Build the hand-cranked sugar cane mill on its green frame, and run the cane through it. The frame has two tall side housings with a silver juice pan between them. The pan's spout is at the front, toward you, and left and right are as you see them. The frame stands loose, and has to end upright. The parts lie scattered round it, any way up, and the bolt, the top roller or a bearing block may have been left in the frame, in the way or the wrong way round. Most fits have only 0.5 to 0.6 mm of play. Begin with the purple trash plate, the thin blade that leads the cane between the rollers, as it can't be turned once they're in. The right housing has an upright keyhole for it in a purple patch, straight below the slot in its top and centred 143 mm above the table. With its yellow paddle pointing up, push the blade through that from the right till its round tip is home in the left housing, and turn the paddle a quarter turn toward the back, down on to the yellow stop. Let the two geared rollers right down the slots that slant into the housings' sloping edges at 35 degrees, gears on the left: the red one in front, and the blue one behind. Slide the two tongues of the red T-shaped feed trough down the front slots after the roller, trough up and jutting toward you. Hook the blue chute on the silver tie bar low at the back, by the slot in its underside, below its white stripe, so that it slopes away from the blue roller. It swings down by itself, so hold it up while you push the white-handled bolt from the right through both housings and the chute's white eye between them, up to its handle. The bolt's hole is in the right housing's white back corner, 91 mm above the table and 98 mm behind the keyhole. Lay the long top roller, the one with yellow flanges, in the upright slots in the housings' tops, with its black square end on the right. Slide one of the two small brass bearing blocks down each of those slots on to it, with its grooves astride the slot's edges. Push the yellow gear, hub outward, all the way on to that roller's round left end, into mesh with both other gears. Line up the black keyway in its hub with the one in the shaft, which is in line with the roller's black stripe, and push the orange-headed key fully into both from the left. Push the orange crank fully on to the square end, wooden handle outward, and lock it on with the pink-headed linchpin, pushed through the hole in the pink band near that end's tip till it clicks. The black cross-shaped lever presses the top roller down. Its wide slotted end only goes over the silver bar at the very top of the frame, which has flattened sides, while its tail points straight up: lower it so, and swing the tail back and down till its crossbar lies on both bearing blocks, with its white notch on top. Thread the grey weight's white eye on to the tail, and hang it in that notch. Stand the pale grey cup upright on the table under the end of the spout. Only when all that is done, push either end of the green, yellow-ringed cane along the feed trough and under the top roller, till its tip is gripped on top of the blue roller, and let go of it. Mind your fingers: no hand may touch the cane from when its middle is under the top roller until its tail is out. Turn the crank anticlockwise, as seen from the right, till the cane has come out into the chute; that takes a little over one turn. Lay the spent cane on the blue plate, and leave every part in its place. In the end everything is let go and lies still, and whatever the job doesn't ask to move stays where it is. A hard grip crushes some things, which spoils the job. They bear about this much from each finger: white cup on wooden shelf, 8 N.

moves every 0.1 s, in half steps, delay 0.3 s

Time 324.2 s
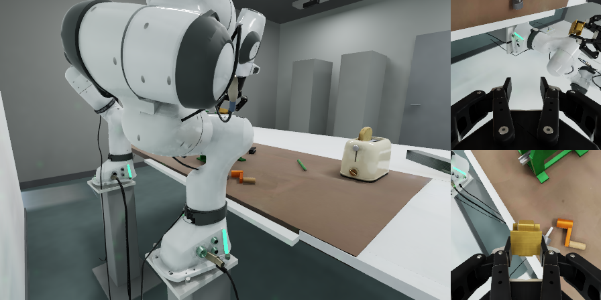C513 R497519469473586544596525511037e476489331 L453506523514556419554426459044e331453538

R404466573513456505490 L502494499497496495500
R408468575513458505490 L500496500
R409472579512458506490
R412478584512458506490
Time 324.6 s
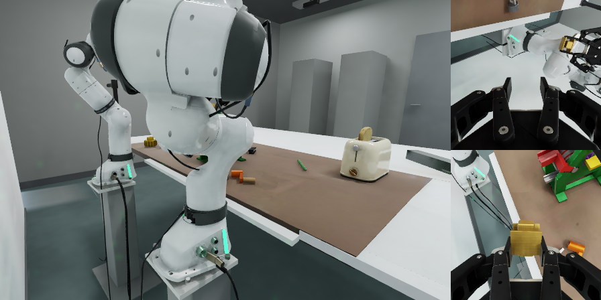C513 R484514478466581547592520533037e488487331 L454505522518554418553424462044e330454538

R415482585511460505490
R421490590511460505490
R426498597511462505490
R431502598511462505490
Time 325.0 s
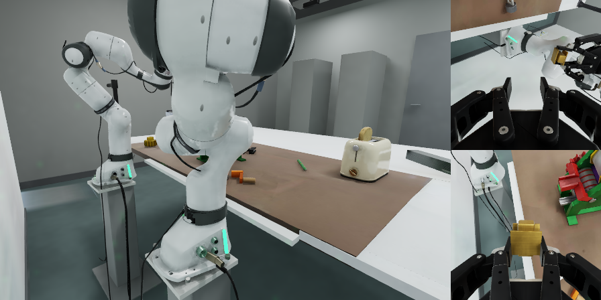C513 R475511485460579547586516548037e496479336 L454505522520553418553424463044e329454538

R448504579505470507490
R455506572503474508490
R462504565503478508490
R463504559506480508490
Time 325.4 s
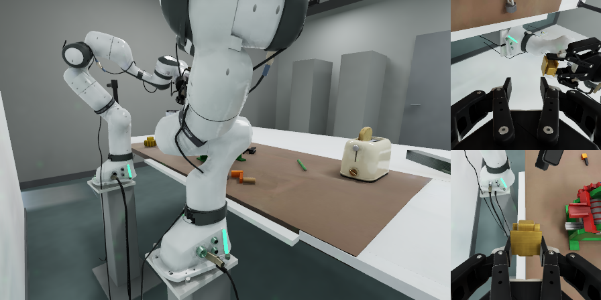C513 R465511498454576545576508564037e504467349 L454505522520553418553424463044e329454538

R464504554504482509490
R467504547503484508490
R471504542501486509490
R474504540501488509490
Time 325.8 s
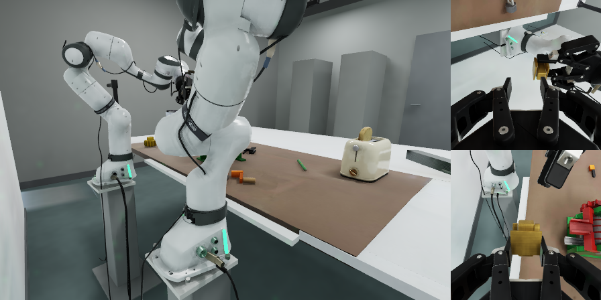C513 R461512505450576543570506571037e507461358 L454505522520553418553424463044e329454538

R474504537501490509490
R474506537500490507490
R474506537500490507490
R477506533500492507490
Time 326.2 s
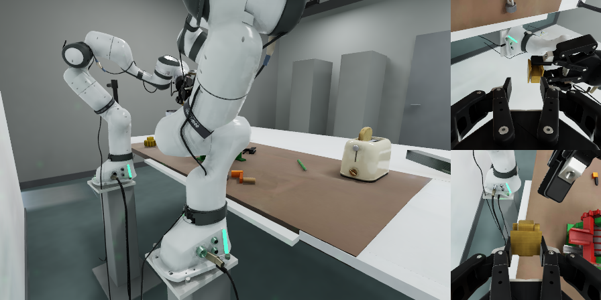C513 R459512509449575542567504574037e508458363 L454505522520553418553423463044e329454538

R480504528498492508490
R481504522498494508490
R484502519498494508490
R482502517498496508490
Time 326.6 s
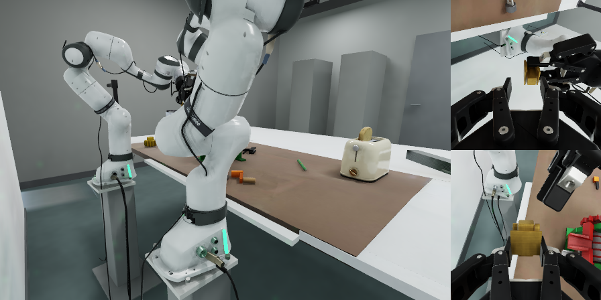C513 R458513511448575541565503576037e509456366 L454505522520553418552423463044e329454538

R484502516498496508490
R487504516498496508490
R492504513
R495502511
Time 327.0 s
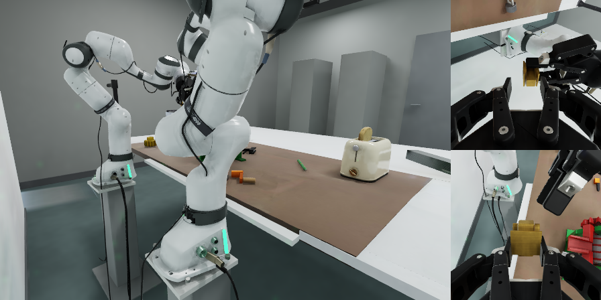C513 R458513512447574541564503577037e509456367 L454505523519553417553423463044e329454538

R498500504
hold
R499496496
R501498494
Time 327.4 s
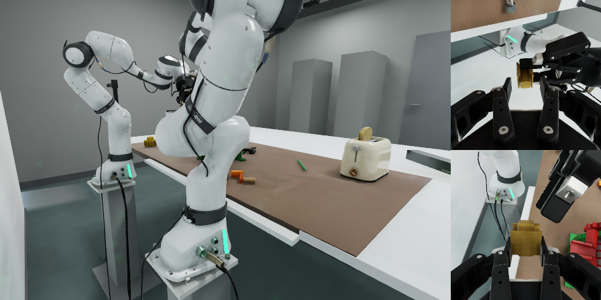C513 R456514514444573539562506578037e509454371 L454505523519553417552423463044e330454538

R500498493
R500498493
R500498493
R500498493
R500498493
R500498493
R500498493
R501500494
R501504494
R501506494
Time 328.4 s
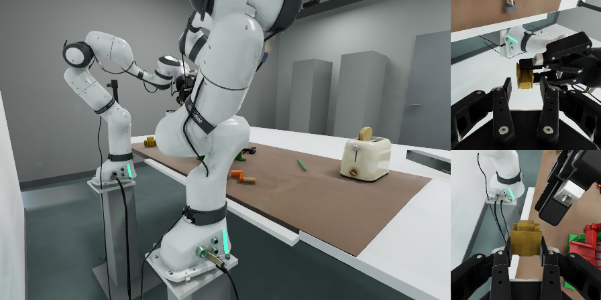C513 R456513514444573540562506578037e509454371 L454505522519553417552423463044e330454538

R501504497
hold
hold
hold
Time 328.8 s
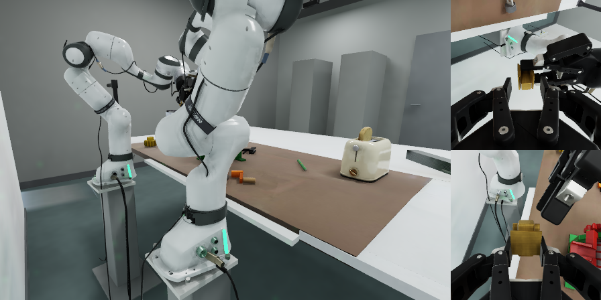C513 R456513514444572540562506578037e510455371 L454505522519553417552423463044e330454538

hold
hold
hold
hold
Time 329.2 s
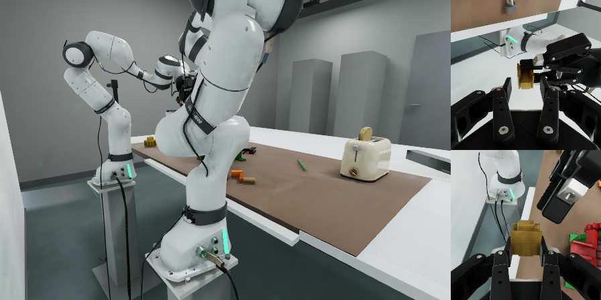C513 R456513513444572540562506578037e510455370 L454505522519553417552423463044e330454538

L493504483499500503500
L490508471
L488508469
L492510467498498504500
L495510467498494504500
L497512471497494502500
L499510477498492501500
